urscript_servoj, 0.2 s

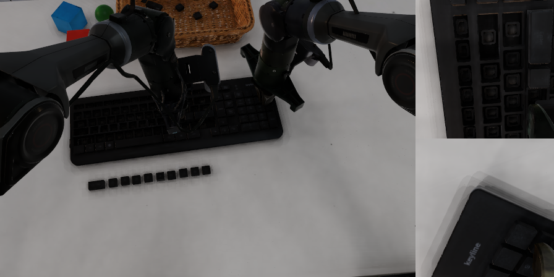R joints 24 132 -94 -3 57 87, 402 -137 34, -3 -1 -100, -89 -46 3, 3. L joints -32 132 -96 -7 55 60, 379 45 59, -1 -11 -99, -100 -4 1, 13. Camera 7 26 684, 44 -5 -90, -11 -99 0
servoj([0.4271, 2.3120, -1.6412, -0.0569, 0.9921, 1.5182]) # right
rq_move(247) # right
servoj([-0.5626, 2.3019, -1.6788, -0.1146, 0.9543, 1.0403]) # left
rq_move(221) # left

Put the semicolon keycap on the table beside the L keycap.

servoj([0.4237, 2.3711, -1.6282, -0.0635, 0.9138, 1.5237]) # right
rq_move(246) # right
servoj([-0.6521, 2.2642, -1.5996, -0.1033, 0.9051, 0.9455]) # left
rq_move(255) # left
